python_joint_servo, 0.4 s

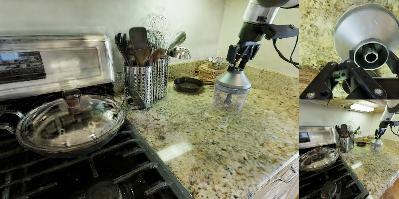R joints -7 10 0 -123 2 144 -9, 604 -69 166, 17 0 -98, 0 100 0, 56. Camera 215 506 345, 79 -41 -46, -46 -89 1
arm.servo_j([-0.124, 0.175, 0.005, -2.147, 0.039, 2.510, -0.154])
arm.gripper.move(0.056)

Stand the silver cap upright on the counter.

arm.servo_j([-0.124, 0.102, 0.004, -2.091, 0.035, 2.380, -0.149])
arm.gripper.move(0.016)
